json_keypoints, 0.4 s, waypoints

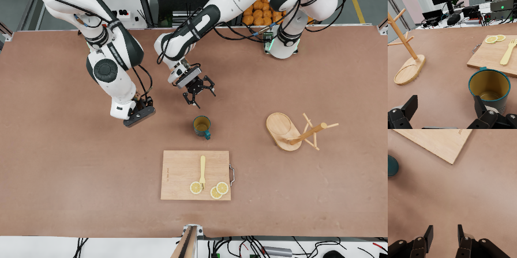R 502 -206 201, -3 6 -100, 50 -86 -6, 42. L 416 80 148, 62 60 -50, 53 -79 -29, 89. Camera 872 46 1050, -34 -3 -94, -1 100 -3
{"right": {"points": [505.4, -213.2, 320.6, 486.2, -179.5, 202.9, 517.5, -233.4, 198.9]}, "left": {"points": [341.6, 7.5, 208.1, 445.3, 36.9, 132.3, 387.1, 123.2, 164.4]}}

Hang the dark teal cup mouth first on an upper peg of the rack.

{"right": {"points": [507.8, -211.4, 319.1, 488.5, -177.9, 201.4, 519.3, -231.0, 197.3]}, "left": {"points": [321.3, -41.3, 148.3, 442.2, -16.7, 101.8, 381.1, 72.2, 117.8]}}
